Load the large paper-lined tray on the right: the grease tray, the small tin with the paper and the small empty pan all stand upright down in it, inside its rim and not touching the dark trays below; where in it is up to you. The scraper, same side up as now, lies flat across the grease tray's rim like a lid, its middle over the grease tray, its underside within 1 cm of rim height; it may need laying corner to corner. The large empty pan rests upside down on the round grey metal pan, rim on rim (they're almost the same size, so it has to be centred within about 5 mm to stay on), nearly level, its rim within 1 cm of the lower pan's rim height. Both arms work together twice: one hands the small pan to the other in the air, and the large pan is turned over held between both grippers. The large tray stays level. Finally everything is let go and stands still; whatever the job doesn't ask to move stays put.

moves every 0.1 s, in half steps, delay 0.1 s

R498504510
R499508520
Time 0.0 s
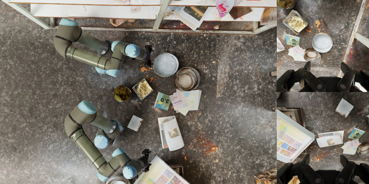C592 R529894121549587500500500600088 L534895301548588498504501600087

R494530566500496506500
R491548606498494510500
R484570652498492515500
R483578666498494515500
R476584677499492517500
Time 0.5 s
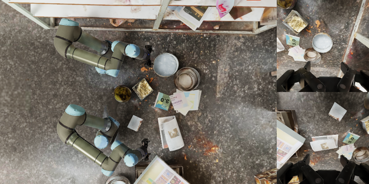C592 R527904142543590501496501600088 L534895301548588498504501600087

R474584674498492515500
R466584668498492515500
R463584665498492515500
R452584658499492517500
R447584655499492517500
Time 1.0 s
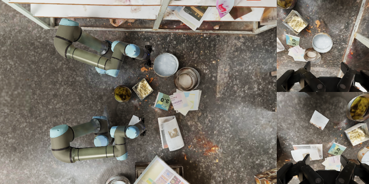C592 R520922181531595502490502599088 L534895301548588498504501600087

R437584647499492517460
R433584643498492515460
R421584635498492515460
R416584632496492517469
R408584625496492517484
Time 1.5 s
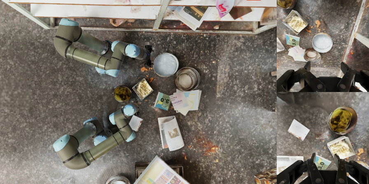C592 R505942214519598502483501599052 L534895301548588498504501600087

R405582622498492515494
R397580616500492516500
R393580614499492517500
R399574604498492515500
R407568594498492513500
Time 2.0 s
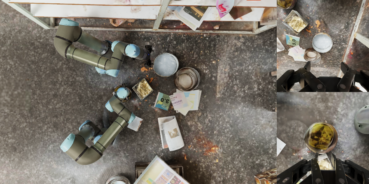C592 R482960241505600501477501597040 L534895301548588498504501600087

R438546562499496508500
R460528540500498506500
R486508515
R494504508
hold
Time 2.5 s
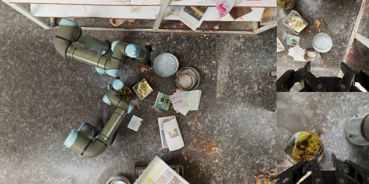C592 R470969252500600500474500597040 L534895301548588498504501600087

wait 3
R500504500
R498508501500504500500
R497532500500508500500
R496554498500510500500
R497578497
R499584498
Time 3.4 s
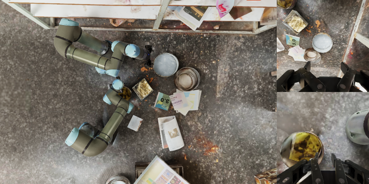C592 R470975252500600500479500598040 L534895301548588498504501600087

R499572498
R499552498
R499526498
R499512498
R499502498500500500460
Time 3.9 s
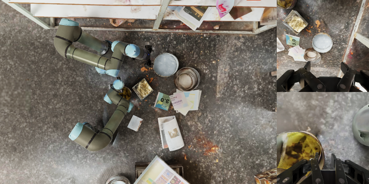C592 R470987252500600500479500598040 L534895301548588498504501600087

R499500498500500500460
R499500498500500500461
R499500498498500501476
R499500498498500501491
R499500498500500500495
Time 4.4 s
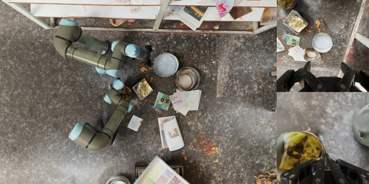C592 R470988252500600500479500598005 L534895301548588498504501600087

R500500500500500500495
R500500500500500500495
hold
hold
hold
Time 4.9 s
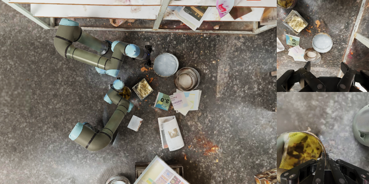C592 R470988252500600500479500598005 L534895301548588498504501600087

R500494500
R500490500
R500464500
R500444500
R503418500
R502410499
R517402480502498499495
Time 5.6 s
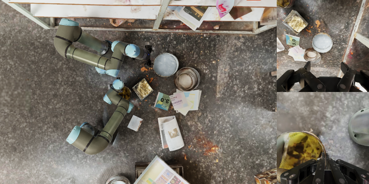C592 R470977252500600499479501598005 L534895301548588498504501600087

R531404457502496499495
R560404416500492500495
R577404391500490500495
R591402367500488500495
R593404363502488499495
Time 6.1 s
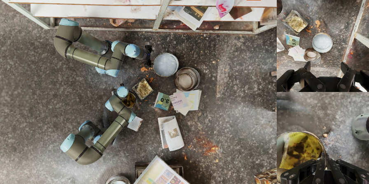C592 R481955236500600500474500597005 L534895301548588498504501600087

R593406360500486500495
R592404362502486499495
R591410360500486500495
R589416362500488500495
R588442360500488500495
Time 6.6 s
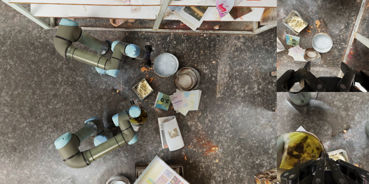C592 R502934205499600500464500593005 L534895301548588498504501600087

R585462360502488499495
R582486360502488499495
R581492361500486500495
R579498360500486500495
R578498358500486500495
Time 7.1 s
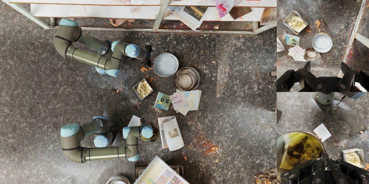C592 R521928173499600500454499589005 L534895301548588498504501600087

R575500358499488498495 L500506500
R572500358499488498495 L500512500
R569500357500488500495 L509542498
R568498356500488500495 L517566496500502503500
R565498356500486500495 L553596485501504510500
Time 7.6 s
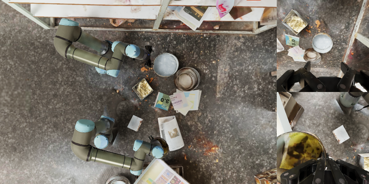C592 R538928140500600500446500584005 L534900300548588498504501600087

R563498356500486500495 L587608478503506516500
R560500355500486500495 L626618468504508523500
R560500355500488500495 L639618464504510526500
R557500355499488498495 L652616461504510526500
R554498355500488500495 L650616459504510526500
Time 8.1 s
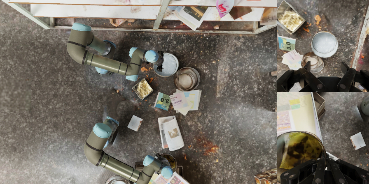C592 R552928108499600500437500578005 L558924294534594497509499600087

R551500355500486500495 L652616461504510526460
R551500355500486500495 L652616461504510526460
R551500355500486500495 L650618462504512526460
R548500355500488500495 L650616459504512526462
R547500359500488500495 L640610463504510526479
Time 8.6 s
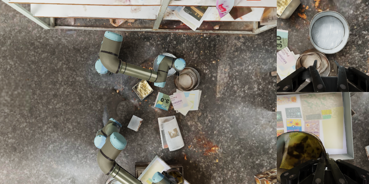C592 R564928075500600500429500570005 L593951285515599498518499598047

R544500364500488500495 L634604465503508524486
R533500397500492500495 L594576477502506517500
R522500428500494500495 L563550485502504511500
R509502468 L522520494
R505500485 L511510498
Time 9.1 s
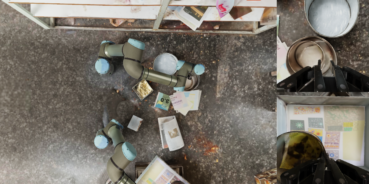C592 R572928051500600500424500565005 L616968279500600500523500597029

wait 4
R499504498 L499506498
R499508498 L499510498
R497526500 L496534498
R498540501 L497554500
R500558503 L497576500
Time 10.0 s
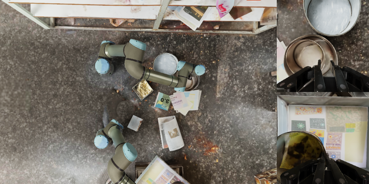C592 R572931050500600500424500565005 L616972279500600500524500597029

R503562500 L500580500
R510556502 L497568500
R517542504 L499552498
R518528506 L500526500
R512522505 L500512500
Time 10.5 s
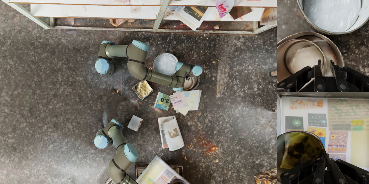C592 R574942050500600500424500565005 L616987279500600500524500597029

R505518503 L500502500500498500470
R503518503 L500500500500498500470
R500514503 L500500500499498498473
R501506502 L498500501500500500490
L498500501500500500494
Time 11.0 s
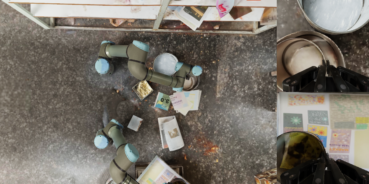C592 R575945050500600500424500565005 L616988279500600500523500597005

L498500501500500500495
L500502500500500500495
hold
hold
hold
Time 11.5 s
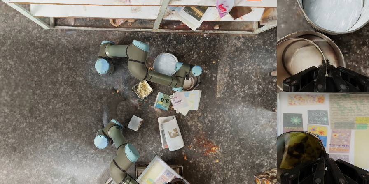C592 R575945050500600500424500565005 L616988279500600500523500597005

hold
L498494501
L498490501
R498502501500500500517 L500462500
R498500501500500500517 L503434500
R498498501500500500517 L501404492
R500492500499500498507 L497394484
R501464502 L481388445499498498495
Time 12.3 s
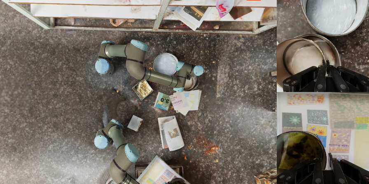C592 R575946050499600500424499565022 L615976278499600500523500597005

R502436506 L468388414499496498495
R504400539500504500500 L452390375499494498495
R508384570500508500500 L449390362499492498495
R512390614500514500500 L445392352499492498495
R513410637499516498500 L445394352500492500495
